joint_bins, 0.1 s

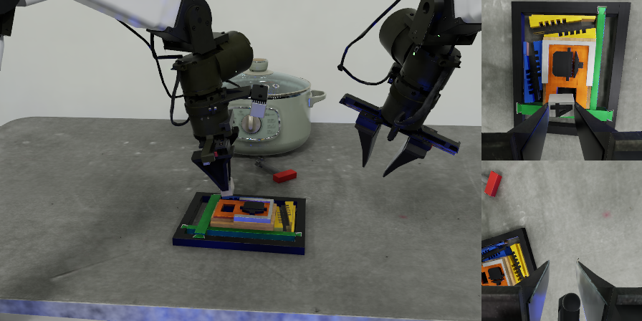R joints 18 85 64 -46 -6 40, 320 -179 107, 30 23 -93, -31 -89 -32, 28. L joints -37 109 84 -53 4 52, 316 46 75, 10 -19 -98, -99 -2 -10, 25. Camera -338 -46 368, 93 9 -37, 10 -99 0

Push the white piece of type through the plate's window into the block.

128 130 131 123 134 129 82 126 134 136 121 125 128 43
